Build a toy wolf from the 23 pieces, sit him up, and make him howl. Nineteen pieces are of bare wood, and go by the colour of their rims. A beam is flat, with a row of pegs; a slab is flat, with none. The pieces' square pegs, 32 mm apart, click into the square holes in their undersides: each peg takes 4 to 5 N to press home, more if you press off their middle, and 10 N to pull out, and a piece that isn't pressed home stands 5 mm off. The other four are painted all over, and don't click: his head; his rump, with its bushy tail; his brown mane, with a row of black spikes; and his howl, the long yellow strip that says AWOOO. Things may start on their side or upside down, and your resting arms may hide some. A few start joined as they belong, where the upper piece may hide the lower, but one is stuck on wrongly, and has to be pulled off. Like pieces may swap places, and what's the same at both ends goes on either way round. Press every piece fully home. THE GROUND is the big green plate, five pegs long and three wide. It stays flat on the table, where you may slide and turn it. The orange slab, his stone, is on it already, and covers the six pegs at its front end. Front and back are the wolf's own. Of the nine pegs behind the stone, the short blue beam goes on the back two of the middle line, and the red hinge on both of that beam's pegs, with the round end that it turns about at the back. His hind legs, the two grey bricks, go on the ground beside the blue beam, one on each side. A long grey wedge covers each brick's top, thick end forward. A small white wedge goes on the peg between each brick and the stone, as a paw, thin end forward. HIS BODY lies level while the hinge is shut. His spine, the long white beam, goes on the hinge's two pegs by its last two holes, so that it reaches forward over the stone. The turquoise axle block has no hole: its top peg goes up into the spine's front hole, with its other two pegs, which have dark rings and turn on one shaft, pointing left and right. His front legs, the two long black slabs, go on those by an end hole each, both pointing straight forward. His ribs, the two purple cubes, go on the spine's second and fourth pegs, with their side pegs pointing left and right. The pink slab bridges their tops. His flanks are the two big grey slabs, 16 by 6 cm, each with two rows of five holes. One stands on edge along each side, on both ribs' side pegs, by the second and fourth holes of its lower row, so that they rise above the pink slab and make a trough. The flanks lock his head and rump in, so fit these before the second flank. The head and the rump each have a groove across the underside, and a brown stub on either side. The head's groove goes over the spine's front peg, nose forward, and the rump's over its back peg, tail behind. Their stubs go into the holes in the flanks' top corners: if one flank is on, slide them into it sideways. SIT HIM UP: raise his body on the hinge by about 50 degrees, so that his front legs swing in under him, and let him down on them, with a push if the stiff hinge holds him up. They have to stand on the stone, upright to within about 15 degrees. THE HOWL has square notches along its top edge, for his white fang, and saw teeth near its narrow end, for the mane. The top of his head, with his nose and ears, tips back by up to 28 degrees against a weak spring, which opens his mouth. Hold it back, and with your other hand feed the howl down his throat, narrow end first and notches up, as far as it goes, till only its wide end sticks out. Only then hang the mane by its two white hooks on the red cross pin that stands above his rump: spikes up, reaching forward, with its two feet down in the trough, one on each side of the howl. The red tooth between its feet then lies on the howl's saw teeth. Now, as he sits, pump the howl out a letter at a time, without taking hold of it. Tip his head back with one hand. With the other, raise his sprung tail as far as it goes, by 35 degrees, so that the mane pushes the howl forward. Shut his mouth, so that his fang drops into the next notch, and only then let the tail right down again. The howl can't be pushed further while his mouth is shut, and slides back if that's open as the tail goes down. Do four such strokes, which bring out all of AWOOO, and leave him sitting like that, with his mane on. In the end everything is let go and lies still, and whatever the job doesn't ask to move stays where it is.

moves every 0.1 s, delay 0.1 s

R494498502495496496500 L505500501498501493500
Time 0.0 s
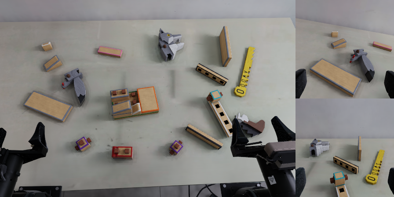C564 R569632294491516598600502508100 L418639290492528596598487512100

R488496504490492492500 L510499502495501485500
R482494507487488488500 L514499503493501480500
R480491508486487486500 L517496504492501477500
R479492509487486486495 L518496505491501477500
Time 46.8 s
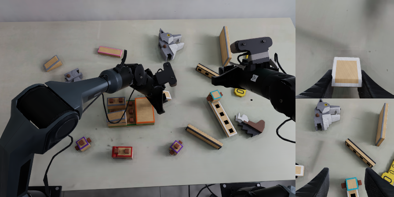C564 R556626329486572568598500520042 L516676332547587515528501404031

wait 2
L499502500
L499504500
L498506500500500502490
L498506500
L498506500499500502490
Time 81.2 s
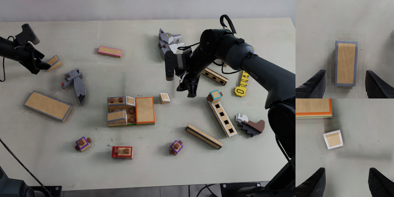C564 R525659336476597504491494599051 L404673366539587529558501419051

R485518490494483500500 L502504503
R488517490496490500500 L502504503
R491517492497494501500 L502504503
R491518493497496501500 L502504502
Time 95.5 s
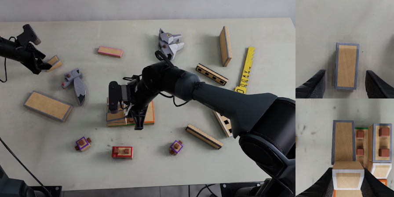C564 R486660311465594499492498600031 L405674367540587530559501419051

R504546496498500493490
R504546496498500493490
R504546496498500493490
R504546496498500493490
R503546496498500493490
R504546496498500493490
R504546496498500493490
R504546496498500493490
R503546496498500493490
R504542497498501494490
R505538498498501494490
R504535498498501495490
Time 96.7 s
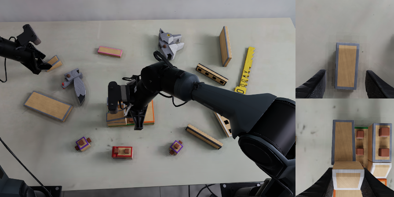C564 R486660311466594499492498600031 L405674367540587530559501419051

R504532498498501495490
R504529499498500495490
R503526499498500496490
R503523499498500496490
R503521499498500496490
R503520499498500496490
R503517499499501497490
R503514499499500497490
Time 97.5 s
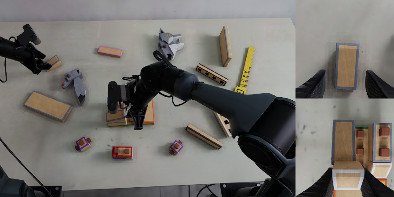C564 R486660311466594499492498600031 L405674367540587530559501419051

R502510500
R502507500499500498490
R502504500
R503501500
R503499499
R505497496498500496490
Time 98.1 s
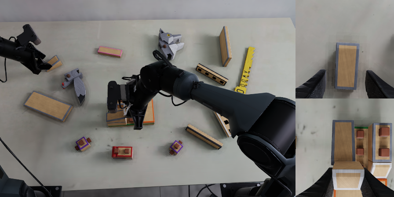C564 R485660311466594499492499600031 L405674367540587530559501419051

R507495494497500495490
R507498494497499495490
R506502494497499496490
R505502496498499497490
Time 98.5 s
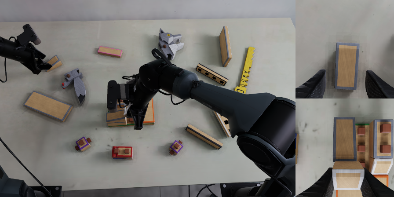C564 R487660310469595497493501600031 L405674367540587530559501419051

R503501497
R503501498
R502500498
R502500498
R502500498
R502500498
R503500498
R503500498
R502499499
R502499499
R502499499
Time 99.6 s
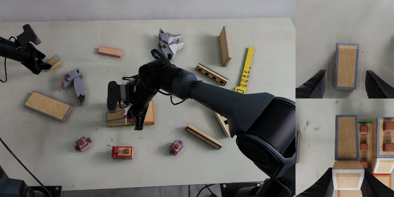C564 R487660310470595496494502600031 L405674367540587530559501419051

R502500499
R502500499
R502500499
R502500499
R502500499
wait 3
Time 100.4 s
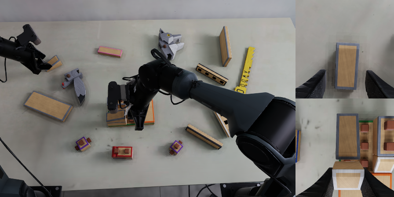C564 R487660310471596496493502600031 L405674367540587530559501419051

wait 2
R500501501501500501490
R501502502
R500502500501500501490
R500503499
R500504499
R499504499
R499505499
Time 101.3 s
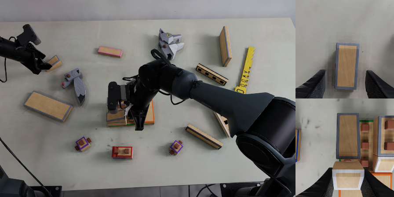C564 R487660310471596496493502600031 L405674367540587530559501419051

R498506499
R499508499
R499509499
R500510500
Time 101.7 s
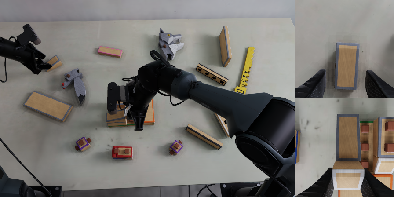C564 R487661310471596496493502600031 L405674367540587530559501419051

R500511500
R500513499
R500515499
R500517499
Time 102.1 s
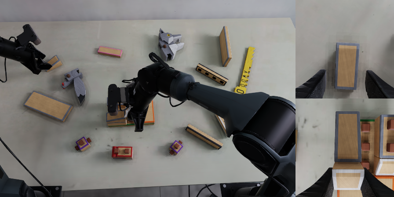C564 R487664310472596497492501600031 L405674367540587530559501419051

R499517499
R499516499
R499515499
R499512498
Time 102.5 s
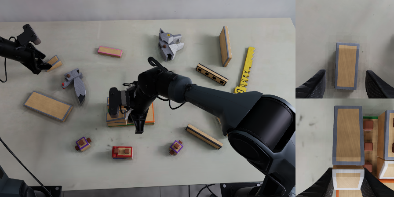C564 R487668310472596497492501600031 L405674367540587530559501419051

R499510498
R499507498
R499506498
R499506498
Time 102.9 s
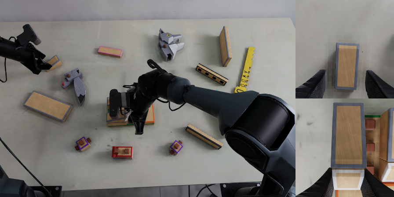C564 R487670310472596497492501600031 L405674367540587530559501419051

R500506498
R500506498
R500506498
R500506498
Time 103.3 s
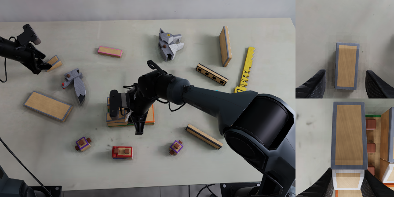C564 R487671310472596497492501600031 L405674367540587530559501419051

R500506499
R500506498
R500506498
R500506498
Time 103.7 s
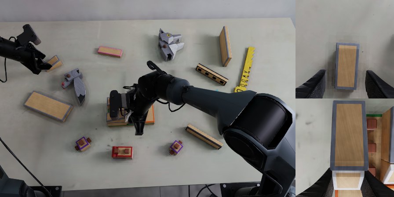C564 R487672310472596497492501600031 L405674367540587530559501419051

R500506499500500500490
R500506499
R500506499500500499490
R499506500
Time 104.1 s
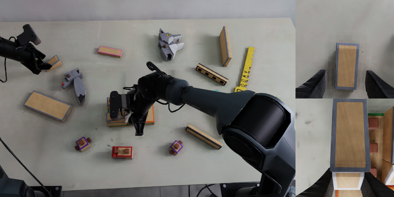C564 R487673310472596496492502600031 L405674367540587530559501419051

R499505500501501498490
R499505500
R500506499
R500505499
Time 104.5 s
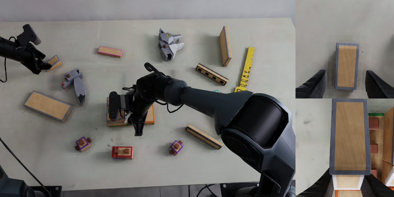C564 R487673310473596497492501600031 L405674367540587530559501419051

R500504499
R500503499
R500503499
R500503499
R500503499
R500503499
R500503499
R500502499
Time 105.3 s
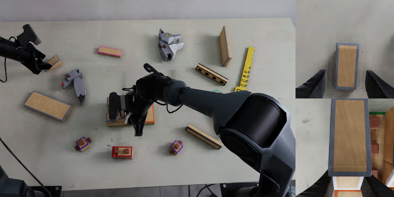C564 R487674310474596497492501600031 L405674367540587530559501419051

hold
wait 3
R500502500500500503490
R501503501499500505490
R502504500498500505490
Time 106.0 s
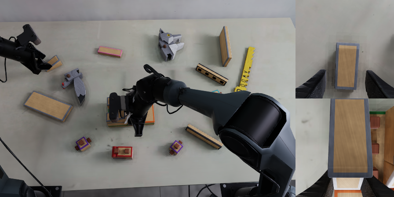C564 R487675310473596497492500600031 L405674367540587530559501419051

R502506499498501504490
R503508498498501501490
R504510497
R505511496498500499490
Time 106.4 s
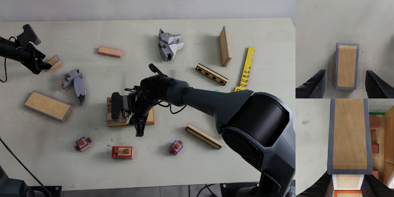C564 R487675310469595497492501600031 L405674367540587530559501419051

R506513496497500498490
R507515495496500498490
R508516494496500497490
R509518493496500497490
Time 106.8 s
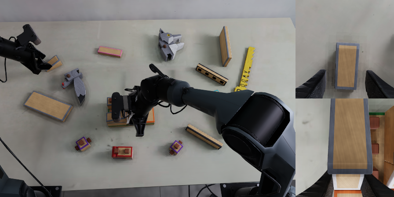C564 R487675310469595497492501600031 L405674367540587530559501419051

R510521492495500496490
R510521492495500496490
R512523491495500495490
R513526490494500495490
R513527489494500495490
R500500500500500500490
R500500500
R502505498
R502505498
R500500500
R498495501
R498496501
R498496501
R498496502
